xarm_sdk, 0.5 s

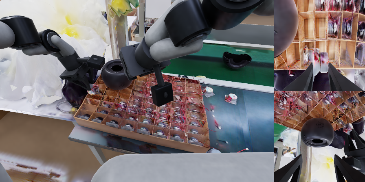R 365 66 230, 53 31 -79, -47 88 3, 49. L 427 238 113, -7 -30 -95, -97 23 -1, 22. Base. Camera 62 60 459, 70 0 -72, -1 -100 -1
right.set_servo_cartesian([365.4, 65.8, 230.1, 177.5, 37.9, -153.5])
right.set_gripper_position(462)
left.set_servo_cartesian([426.7, 237.6, 112.5, -179.6, -17.7, -103.7])
left.set_gripper_position(208)
base.move(0.0, 0.0, 0.0)

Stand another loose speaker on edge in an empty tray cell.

right.set_servo_cartesian([470.3, -71.7, 195.0, 175.0, 26.4, -170.7])
right.set_gripper_position(474)
left.set_gripper_position(91)
base.move(-0.1, -0.1, 0.0)
